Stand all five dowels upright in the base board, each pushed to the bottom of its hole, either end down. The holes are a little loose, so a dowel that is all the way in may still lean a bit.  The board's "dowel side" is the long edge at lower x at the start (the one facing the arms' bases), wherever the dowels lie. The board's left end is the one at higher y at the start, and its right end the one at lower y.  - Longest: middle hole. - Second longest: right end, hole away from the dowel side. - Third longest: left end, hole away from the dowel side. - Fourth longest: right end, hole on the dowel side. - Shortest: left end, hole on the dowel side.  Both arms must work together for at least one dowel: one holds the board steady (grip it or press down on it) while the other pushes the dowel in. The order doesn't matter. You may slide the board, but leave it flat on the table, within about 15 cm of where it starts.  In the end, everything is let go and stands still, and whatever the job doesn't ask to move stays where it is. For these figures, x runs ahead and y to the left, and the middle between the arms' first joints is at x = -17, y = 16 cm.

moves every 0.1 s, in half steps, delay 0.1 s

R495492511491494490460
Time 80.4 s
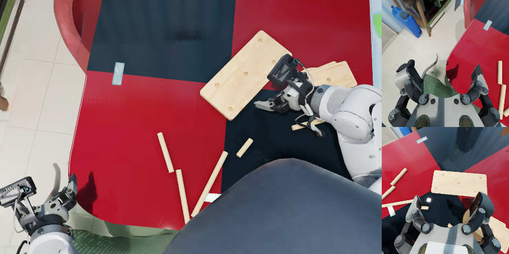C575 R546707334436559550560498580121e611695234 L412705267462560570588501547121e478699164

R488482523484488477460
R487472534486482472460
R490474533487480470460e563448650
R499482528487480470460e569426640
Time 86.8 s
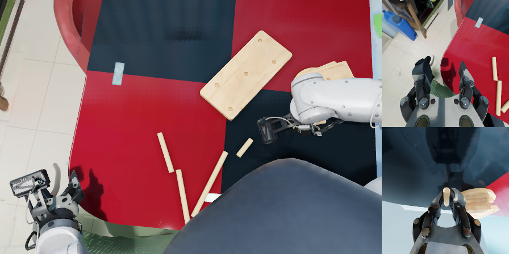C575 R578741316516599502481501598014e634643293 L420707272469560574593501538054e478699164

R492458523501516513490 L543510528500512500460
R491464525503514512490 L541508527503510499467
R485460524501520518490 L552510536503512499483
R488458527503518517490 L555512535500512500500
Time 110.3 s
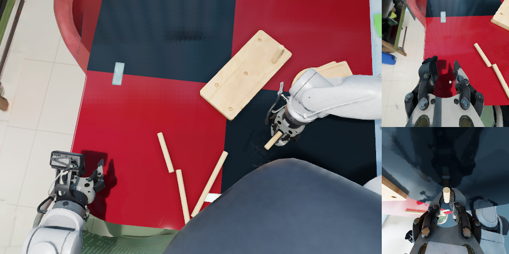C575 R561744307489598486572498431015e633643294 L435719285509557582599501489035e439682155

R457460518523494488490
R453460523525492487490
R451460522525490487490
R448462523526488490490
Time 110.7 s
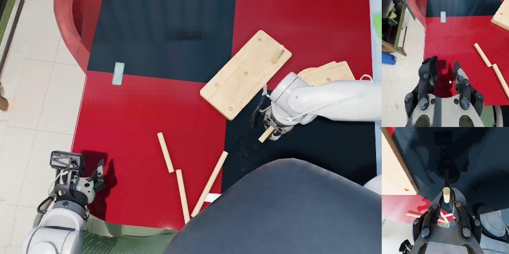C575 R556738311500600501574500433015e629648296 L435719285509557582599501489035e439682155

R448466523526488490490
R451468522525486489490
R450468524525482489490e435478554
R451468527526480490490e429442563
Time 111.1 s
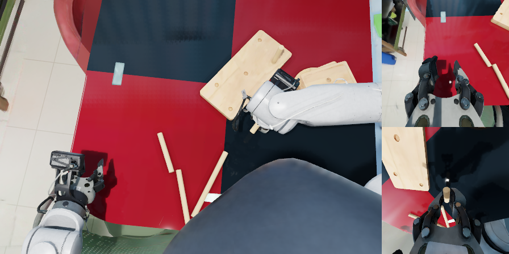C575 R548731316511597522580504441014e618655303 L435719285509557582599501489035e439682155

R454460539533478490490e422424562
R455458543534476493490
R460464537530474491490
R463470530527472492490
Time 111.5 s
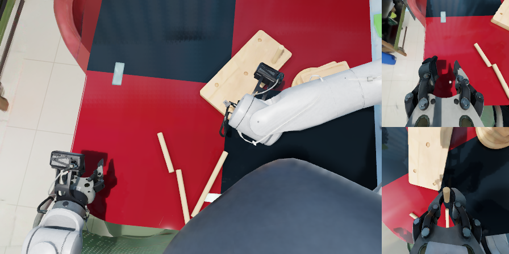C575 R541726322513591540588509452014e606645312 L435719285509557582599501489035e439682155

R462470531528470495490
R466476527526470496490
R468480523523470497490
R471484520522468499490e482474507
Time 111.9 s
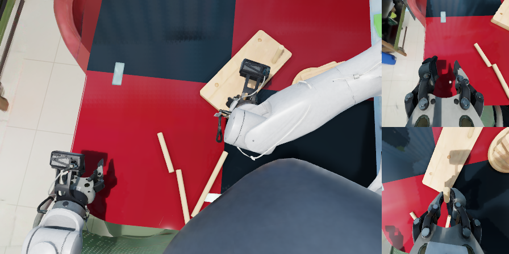C575 R533721329505579561596512476014e597638316 L435719285509557582599501489035e439682155

R474488519521468498490e484468506
R478488521521466498490
R479492519519466497490
R487500514516468498490e504478500
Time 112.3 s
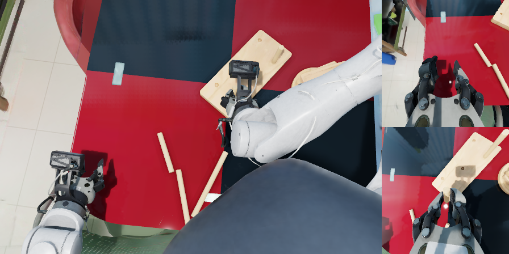C575 R528718333491570571599514499014e596635317 L435719285509557582599501489035e439682155

R487500514516466498490e502470501
R488502512516464498490
R491506511514466498490
R499514508512468497490
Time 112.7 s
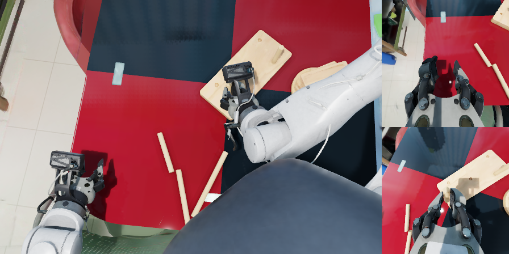C575 R523719335470560574595511530014e597631316 L435719285509557582599501489035e439682155

R498516510514468498490e488474501
R502520510512470497490e481476503
R501520507511472494490
R502514505508482497490
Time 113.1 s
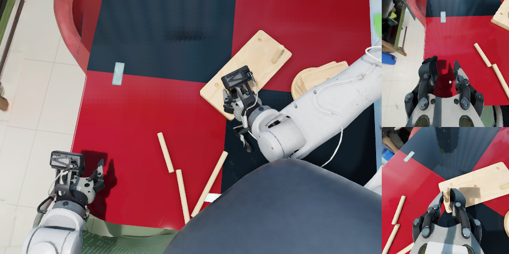C575 R522723336454555570585507552014e596627317 L435719285509557582599501489035e439682155

R503512503505488498490
R501510503505488498490
R501510503505490498490
R501508503503490497490
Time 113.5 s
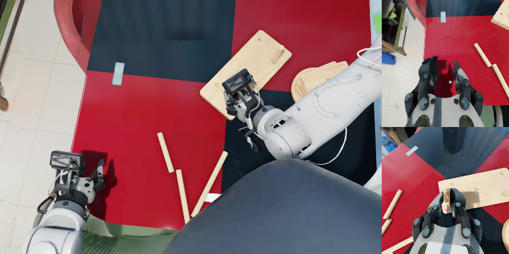C575 R523725336447553567580503560014e594626317 L435719285509557582599501489035e439682155

R500510500503490499490
R501510503504490500490
R501506503503494499490
R501502503
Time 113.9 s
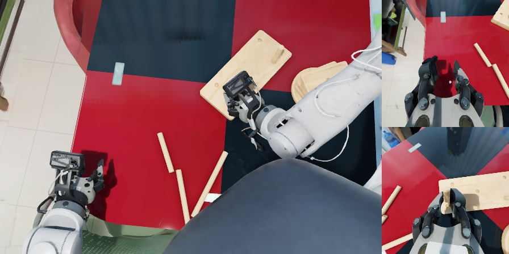C575 R523727336443552564576502566014e593626317 L435719285509557582599501489035e439682155

hold
R497496503
R498498504
R498498504
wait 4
R510518487
R519534478
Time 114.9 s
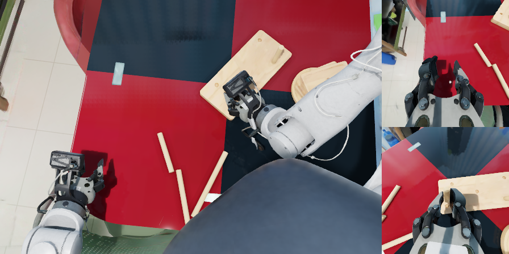C575 R523728336443552564575501566014e593627317 L435719285509557582599501489035e439682155

R516530479
R511524485
R509522489
R509524491
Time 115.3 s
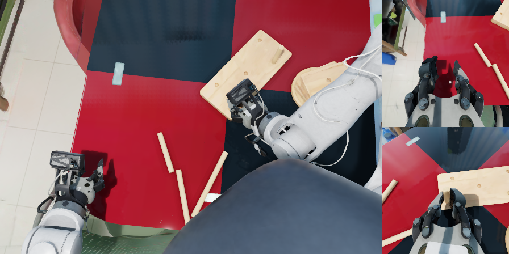C575 R526732333443552564575501566014e592631317 L435719285509557582599501489035e439682155

R502516495
R496508498
R496504500
R497504503
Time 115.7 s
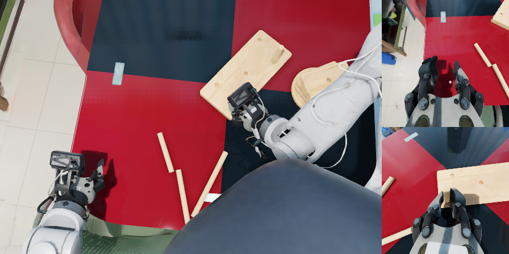C575 R527736332443552564575501566014e592634318 L435719285509557582599501489035e439682155

R496504505
R497506503
R497506503
R500506500505502504490
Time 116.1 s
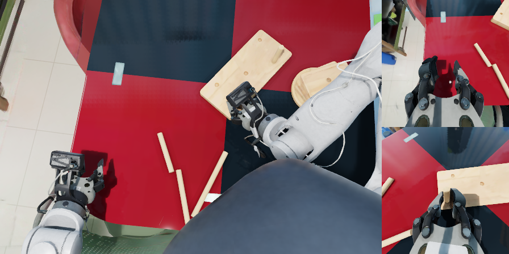C575 R526736333443552564575501566014e591634318 L435719285509557582599501489035e439682155

R502506496508502508490
R507508490512500512490
R509504491516500514490e525556489
R511510490512502512490e530552487
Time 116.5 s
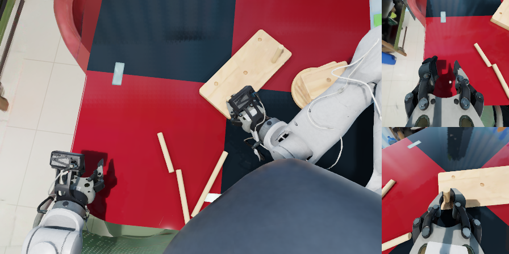C575 R526736332439542568575501566014e591640317 L435719285509557582599501489035e439682155

R514508493512504512490
R513508490516502514490
R510508491514500513490e526550481
R506510492505500504490e526530485
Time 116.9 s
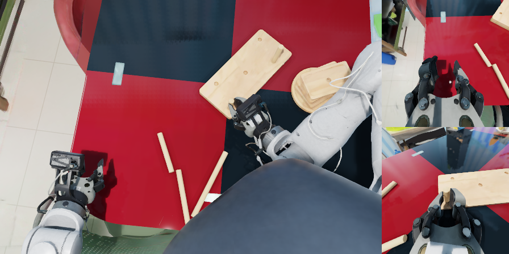C575 R527736331436528572575501566014e594650315 L435719285509557582599501489035e439682155

R511508500
R504502500
R504502500
R503502499
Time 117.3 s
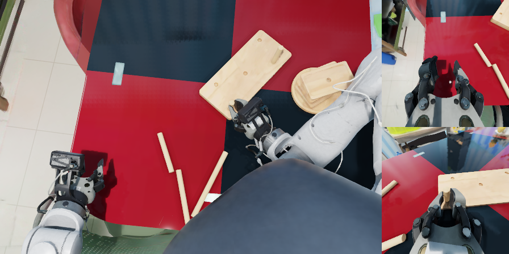C575 R527737331436526572575501566014e597653313 L435719285509557582599501489035e439682155

hold
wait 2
R500500500500500500523
R500500500500500500523
R502464495490502489518
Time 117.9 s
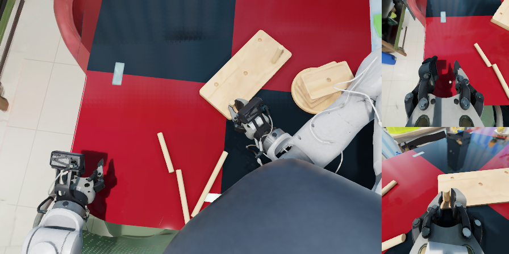C575 R528737331436526573575501566025e599651313 L435719285509557582599501489035e439682155

R507428488477506479500e580414492
R493402497473510482500e585402485
R483404503474512484500
R462416503475508482500
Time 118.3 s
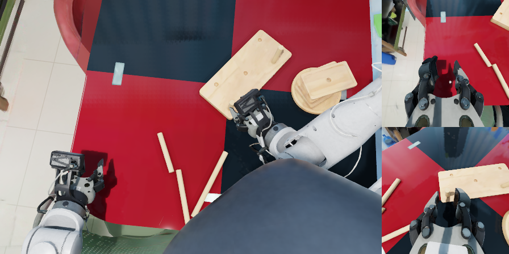C575 R529729328444547569578500563036e608640312 L435719285509557582599501489035e439682155

R450424504475508482500
R435434504474506484500
R424444504476504485500
R419458501477504483500e405430522
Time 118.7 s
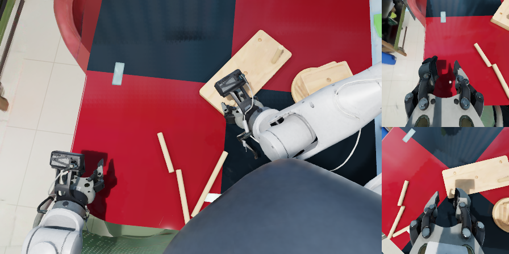C575 R522717326461572557583500556036e605625313 L435719285509557582599501489035e439682155

R416468502475504482500e391428515
R410476500477504483500
R410486500476506485500
R444492499486502492500e422460494
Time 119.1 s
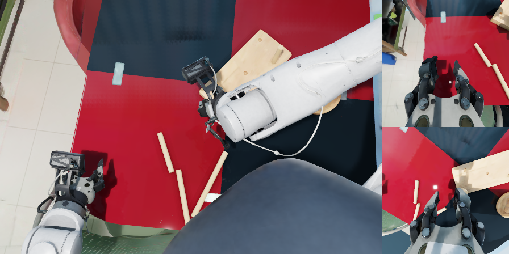C575 R508714324476588541586500551036e586614316 L435719285509557582599501489035e439682155

R447502496486504492500e419462486
R442512492479508484500
R447502501486504492500
R449512493484504493500
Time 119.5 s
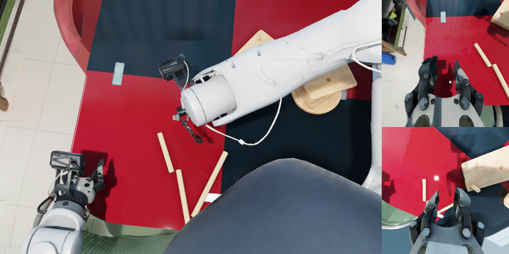C575 R499716322485595529588500547036e571609314 L435719285509557582599501489035e439682155

R445526482475506487500e405496473
R450518489484504491500e416486472
R458520492489504491500
R453532482477508488500
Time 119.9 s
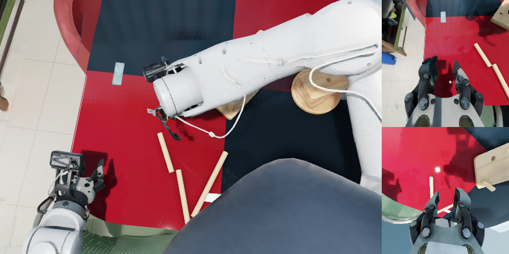C575 R490720318493599515590500544036e557609311 L435719285509557582599501489035e439682155

R461528485484504493500
R464534486485504494500e439526475
R463544475478508490500e430540469
R471534487488504493500
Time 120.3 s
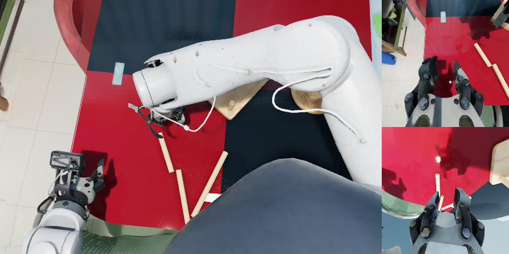C575 R482727313501600497592500538036e544615307 L435719285509557582599501489035e439682155

R479536484489504495500
R483538479485506494500
R484540477485504494500
R487524490493502497500
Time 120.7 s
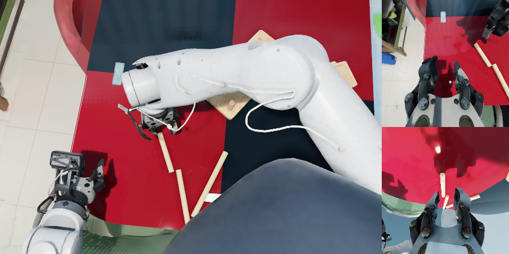C575 R478734308506599485594500534036e536624303 L435719285509557582599501489035e439682155

R493520495496502498500
R496520494496502498500e482512486
R498522490496502498500e480512485
R498516495499500497500
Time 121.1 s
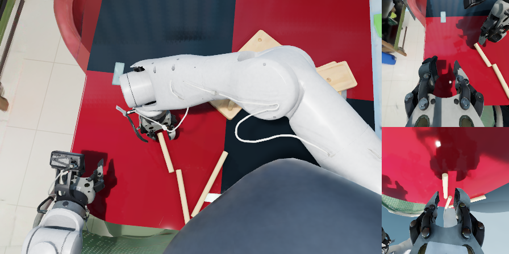C575 R478739305507598480595500532036e533629301 L435719285509557582599501489035e439682155

R497512497496500498500
R496510498
R496510500500500500500
R495510498498500499500
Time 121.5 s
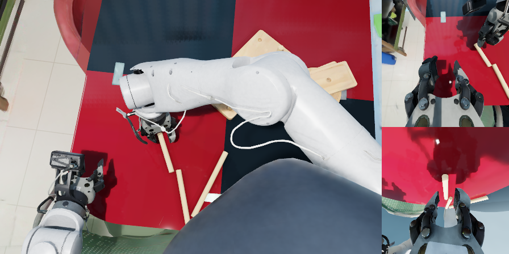C575 R478741304508597477595499532036e531631300 L435719285509557582599501489035e439682155

R497510497
R498508499
R497502501
R495500502
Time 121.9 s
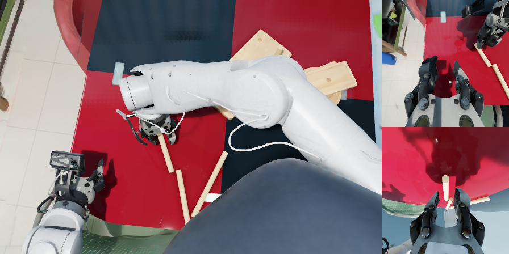C575 R478743303509597476595499531036e531633299 L435719285509557582599501489035e439682155

R495498502
R497498503
R497498503
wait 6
R500510500
R501518498
R502524495
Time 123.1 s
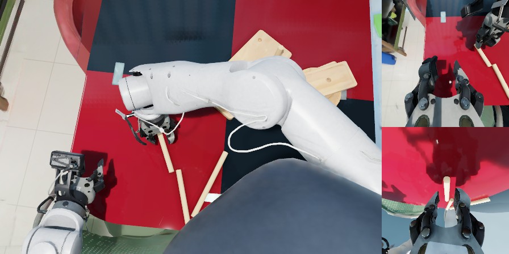C575 R477743304508597477595499532036e530634299 L435719285509557582599501489035e439682155

R502520495
R502516496498500499500
R502514496
R503510497
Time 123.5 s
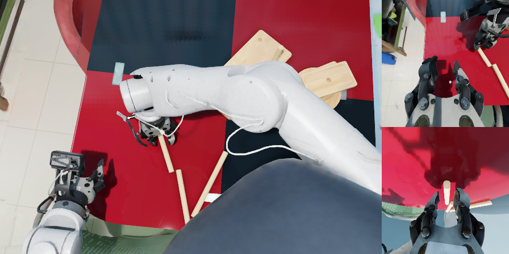C575 R477747303509597477595499532036e530637298 L435719285509557582599501489035e439682155

R504510495498498499489
R502512496498500499489
R502512495498500499493
R502508495498500499474
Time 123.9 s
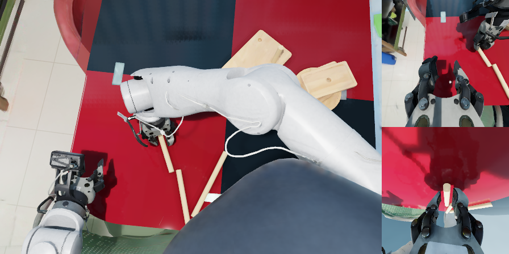C575 R477749303509597477595499532026e529639298 L435719285509557582599501489035e439682155

R502504496498500499474
R502502496498500499487
R502504496500500500487
R502504496500500500487
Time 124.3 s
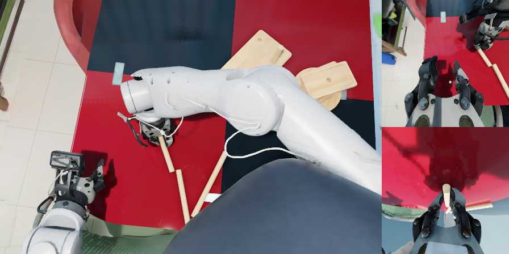C575 R477749303509597476595499532014e529639298 L435719285509557582599501489035e439682155

R502502496
R503502497
R503502497
R502502496
R502502496
R503502497
R503502497
R502502496
hold
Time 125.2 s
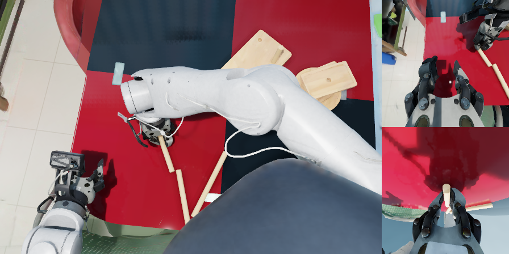C575 R477749303508597476595500532014e529639298 L435719285509557582599501489035e439682155

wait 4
R500486500
R499468502
R501450518513498506490
R503440534524494511490
R513436541527492512490
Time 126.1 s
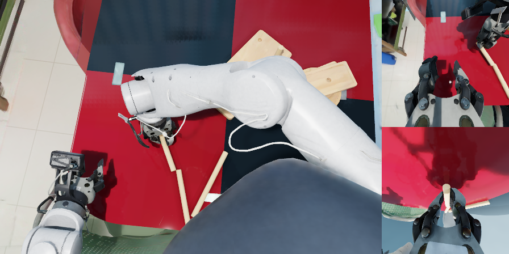C575 R478745304508598482594499534014e532632300 L435719285509557582599501489035e439682155

R518438547529492513490
R528438556530492516490
R530440561532490516490
R532446560530492516490
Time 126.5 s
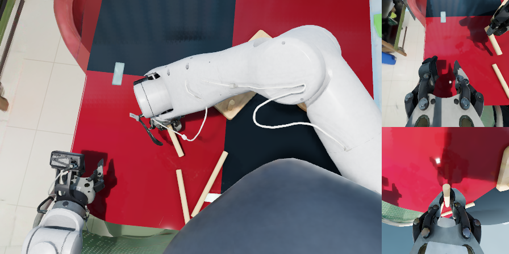C575 R483734314499600504592500540014e540617305 L435719285509557582599501489035e439682155

R532452560528492515490
R527464547521494512490
R528466550521494512490
R531464558524492515490
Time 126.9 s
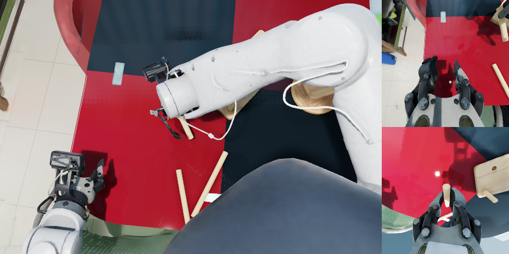C575 R489727323490597520589500545014e549608307 L435719285509557582599501489035e439682155

R530466550520496513490
R530468550522496514490
R531468558526492516490
R533474549519496511490
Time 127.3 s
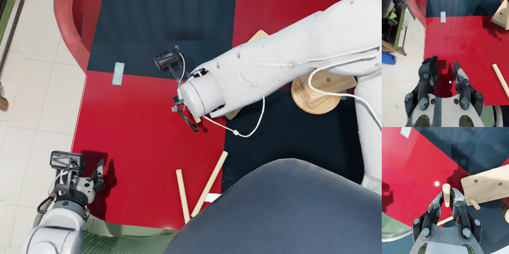C575 R495721334477590537586501551014e560603309 L435719285509557582599501489035e439682155

R533474549520496513490e558498512
R533470558527492518490e568504515
R532482542518496514490
R530486542518496514490
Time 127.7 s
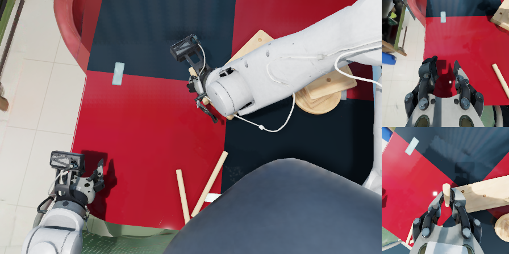C575 R501717343467581548583501556014e569602311 L435719285509557582599501489035e439682155

R525482546521494516490
R531488540517498512490
R522492534516496514490
R517494531516496514490
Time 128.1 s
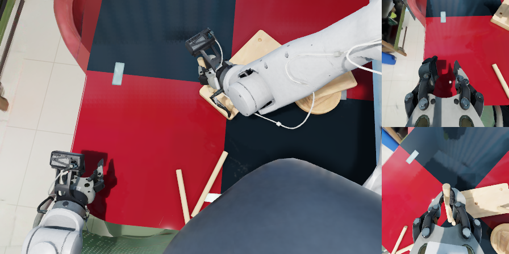C575 R506714351456569557580502560014e577604313 L435719285509557582599501489035e439682155

R521500527513498510490
R514498522510498507490
R511498516507500505490
R507500514507498505490e517516505
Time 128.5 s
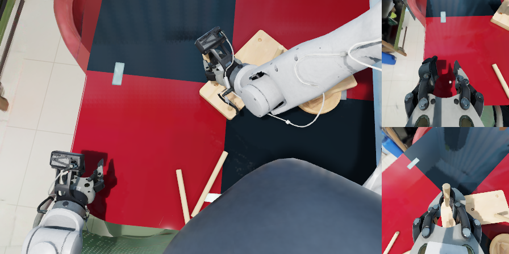C575 R509714354450561561578502562014e580607314 L435719285509557582599501489035e439682155

R506502516508498506490e516520507
R507502518509500509490
R506500516509498509490
R509502515508498506490
